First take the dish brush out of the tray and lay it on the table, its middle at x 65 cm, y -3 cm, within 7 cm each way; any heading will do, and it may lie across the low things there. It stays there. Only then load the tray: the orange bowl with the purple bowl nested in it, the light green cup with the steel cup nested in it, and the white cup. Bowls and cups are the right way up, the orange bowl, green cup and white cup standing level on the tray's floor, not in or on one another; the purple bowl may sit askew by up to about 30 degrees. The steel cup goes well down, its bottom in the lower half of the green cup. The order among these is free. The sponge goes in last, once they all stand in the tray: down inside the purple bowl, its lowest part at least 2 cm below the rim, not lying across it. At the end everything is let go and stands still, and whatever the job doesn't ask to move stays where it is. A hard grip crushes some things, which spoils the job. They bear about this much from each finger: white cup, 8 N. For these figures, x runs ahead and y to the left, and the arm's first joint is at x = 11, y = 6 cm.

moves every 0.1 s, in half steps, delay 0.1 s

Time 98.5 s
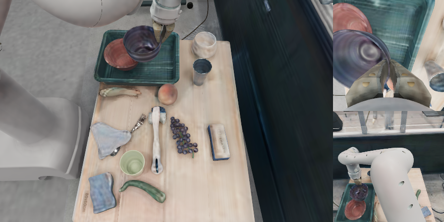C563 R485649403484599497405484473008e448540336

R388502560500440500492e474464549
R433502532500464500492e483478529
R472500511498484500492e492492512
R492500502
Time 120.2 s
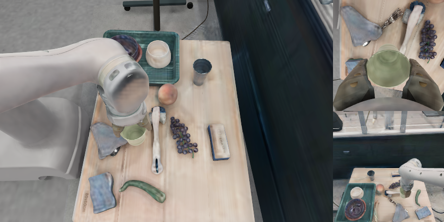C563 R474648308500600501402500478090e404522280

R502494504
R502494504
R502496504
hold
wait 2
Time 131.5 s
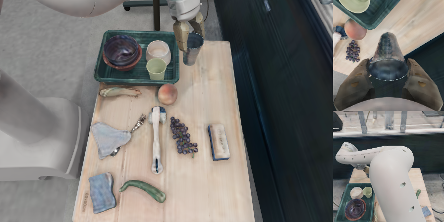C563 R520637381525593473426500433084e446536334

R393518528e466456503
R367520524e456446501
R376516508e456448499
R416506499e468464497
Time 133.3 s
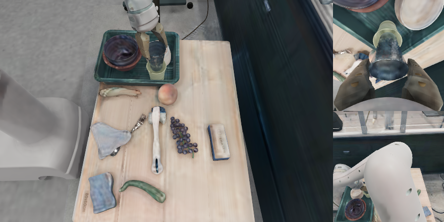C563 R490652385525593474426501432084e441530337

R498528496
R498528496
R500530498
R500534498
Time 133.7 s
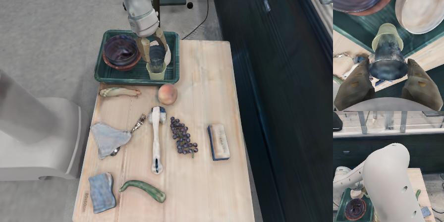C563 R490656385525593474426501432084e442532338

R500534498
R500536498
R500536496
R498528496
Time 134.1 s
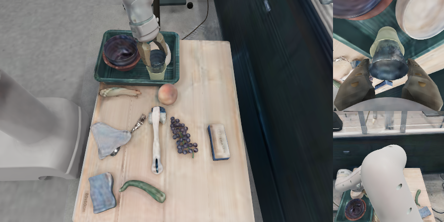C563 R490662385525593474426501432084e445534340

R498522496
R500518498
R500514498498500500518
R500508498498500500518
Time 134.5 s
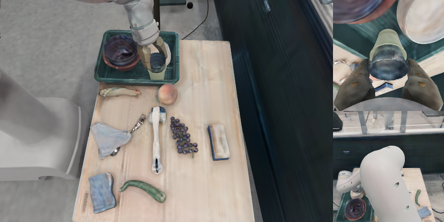C563 R490666385525593474426501432086e446536341

R500504498500500500512
R500504496
R500504496
hold
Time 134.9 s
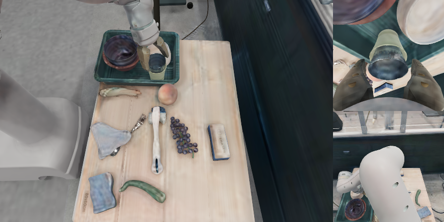C563 R490666385525593473426501432100e446536341

hold
R498464496
R496426492
R491410470500500498514
R482418451500500498514
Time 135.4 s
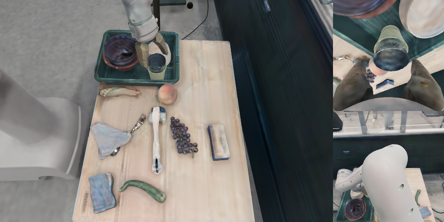C563 R488659383524593473426500433103e443533338

R489452462500500498509
R500478488
R500496500
hold
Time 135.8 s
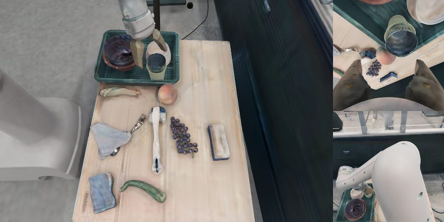C563 R487651377525593473426500433114e438527331

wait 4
R501504482e498500488
R504518430498508498500e495500462
R501536358494518494500e488502428
R487552292492526494500e477504397
R462562249492530494500e464506373
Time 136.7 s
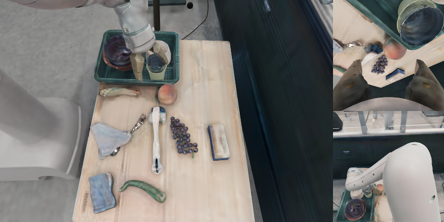C563 R487655360526591469422501437114e435527322

R431566228492532496500e447506360
R395568227494532498500e433508358
R368564248494532500500e424508366
R353556281496528502500e418508383
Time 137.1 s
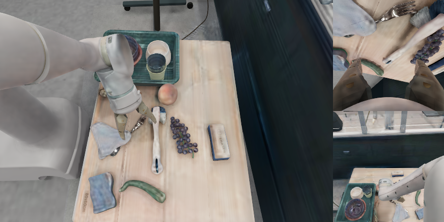C563 R472668309523589460412502453114e425528297

R356546327500524502500e421506403
R376534374500520502500e434504426
R420520427500512502500e459504455
R465510471e483504481
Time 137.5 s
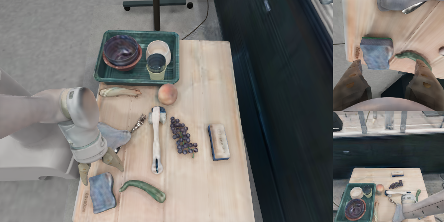C563 R446676277516588456406500467114e412529280

R492504494
R498504502
hold
hold
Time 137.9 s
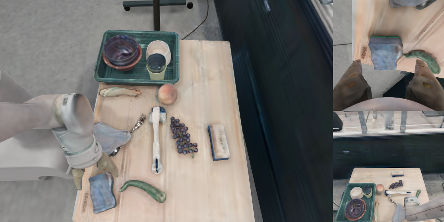C563 R445677276516589456406500467114e410529278

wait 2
R498508492
R495518484500496500500
R494516486
R492520492
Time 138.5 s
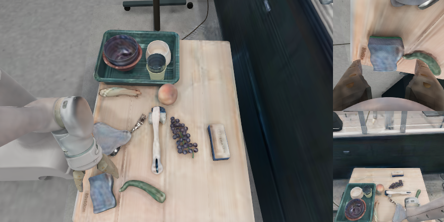C563 R445679275517589457406501466114e411530277

R496526498
R496532498
R498532498
R500524498
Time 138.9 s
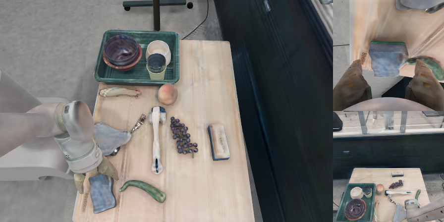C563 R444684274517589457406501466114e414534276

R500518498
R500514500
R500508500500500500494
R500502500500500500494
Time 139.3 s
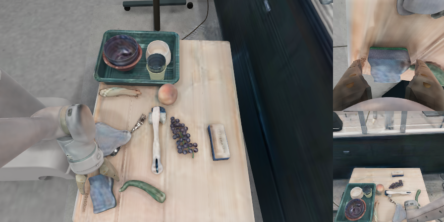C563 R444687274516589457406500466113e417537275

R502500500500500500488
R502500500500500500488
R502500500500500500488
R502500500500500500488
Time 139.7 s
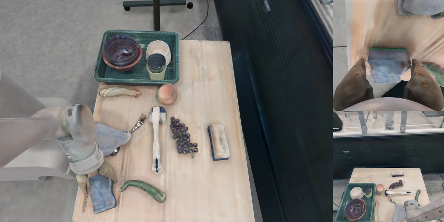C563 R444687274516589457406500466097e417537275

R500500500500500500488
R500500500500500500488
R500500500500500500488
R500500500500500500488
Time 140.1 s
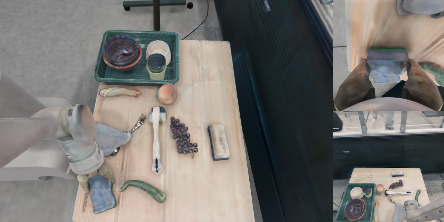C563 R444687274516589457406501466080e417537275

R500500500500500500488
R500500500500500500488
R500500500500500500488
R500500500500500500494
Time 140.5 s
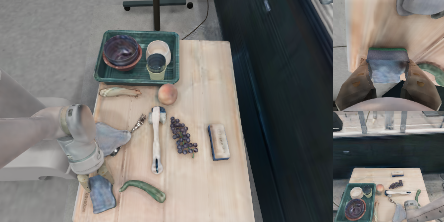C563 R444687274516589457406501466074e417537275

R500500500500500500494
R500464502500500500494
R500428502500500500504
R509416528
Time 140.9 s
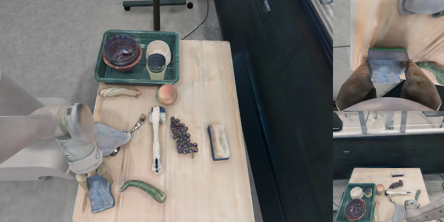C563 R443684275515589457406499466074e415535276

R510422552
R510428568
R512430566
R509456540
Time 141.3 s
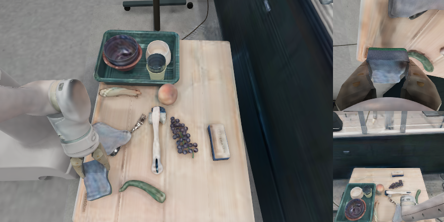C563 R444668286515589457406500467074e406524281

R508482514
R502496500
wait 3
R506496512500498502500e504498506
R520494549506496506500e517498515
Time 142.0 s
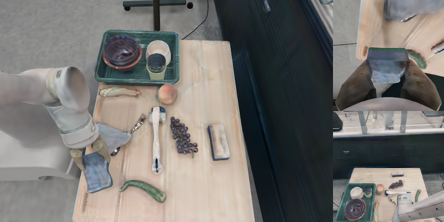C563 R445666288516589457406500466074e405522284

R537492601514494510500e531498531
R549486652523490515500e546496547
R551476700531484519500e554496562
R546462741537482521500e556494574
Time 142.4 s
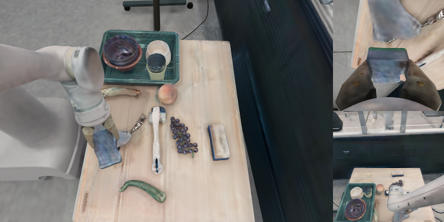C563 R452663316507596472409495459074e412521292

R533448765541478521500e557496582
R515436780543474521500e553496586
R495424776543474523500e547496589
R478418757543474521500e539496583
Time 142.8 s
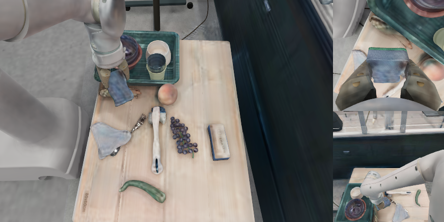C563 R454650370492600501417494444074e422520307

R469420719537476517500e528496571
R469434665528482511500e518496555
R479458601518488507500e511498536
R491482540506496502500e504498514
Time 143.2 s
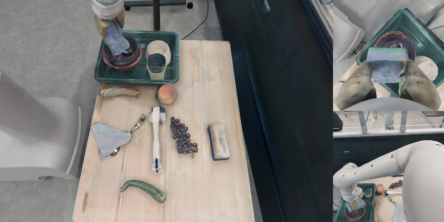C563 R449638402482596519425499433074e426520318

R500496508
hold
hold
hold
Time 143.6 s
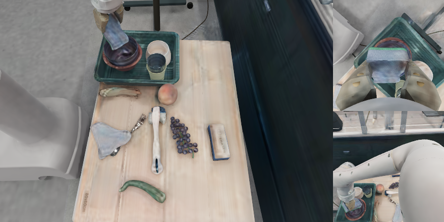C563 R449637405481596521426500433074e427520320

R500510506
R500520514
R499528518
R501530516
R500530514
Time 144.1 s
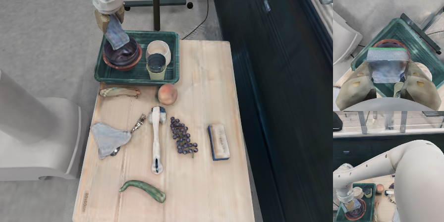C563 R449640408482596521426501433074e429521322

R498530514
R498520510
R498524502
R500530498
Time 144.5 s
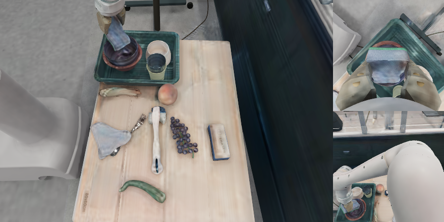C563 R449644410482596521426501433074e432523325

R500536496
R500536498
R498536498
R498528498
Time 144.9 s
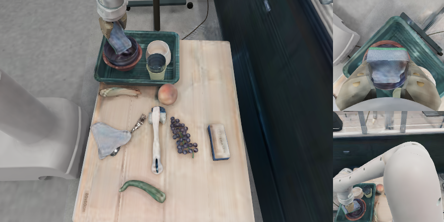C563 R449650410482596521426501433074e435525327

R498526496
R500530498
R498536496
R498536498
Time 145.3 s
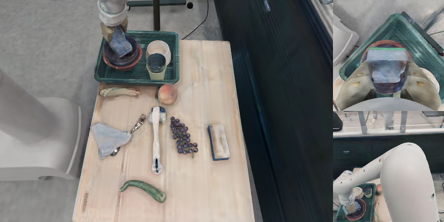C563 R449654410482596521426501433074e437527328

R498536496
R498528498
R498522496
R500518498
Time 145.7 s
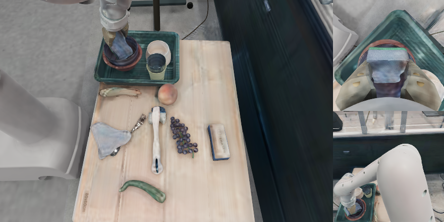C563 R449660410482596521426501433074e439529330

R500514496500500502519
R498508498500500502519
R500504498500500500513
hold
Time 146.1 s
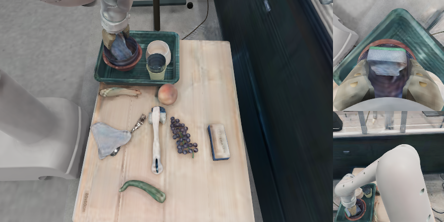C563 R449661410481596521426500432091e440530330

hold
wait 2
R500468498
R500434500
R504398504
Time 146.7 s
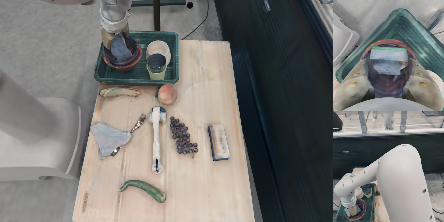C563 R448656409481596520426499433092e437528329

R504384504
R506424504
R504470504
R500496500
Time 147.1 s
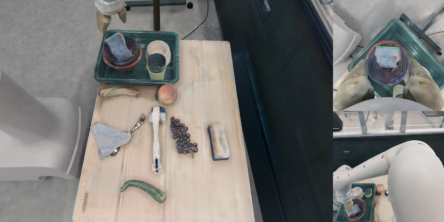C563 R449642410481596521426500433092e431523324

hold
hold
hold
hold
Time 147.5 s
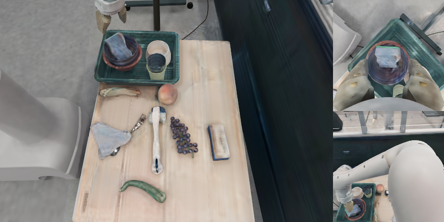C563 R449642410481596521426500433092e431523324

hold
hold
hold
hold
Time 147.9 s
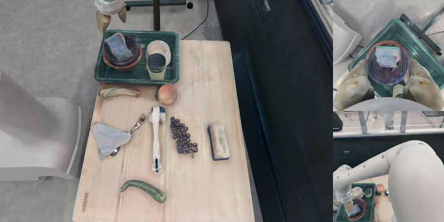C563 R449642410481596521426500433092e431522324

hold
hold
hold
hold
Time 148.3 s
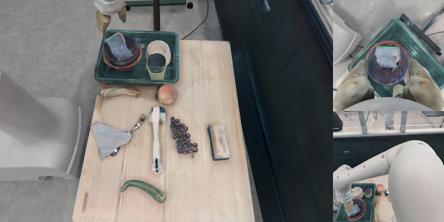C563 R449642410481596521426500433092e431522324

done
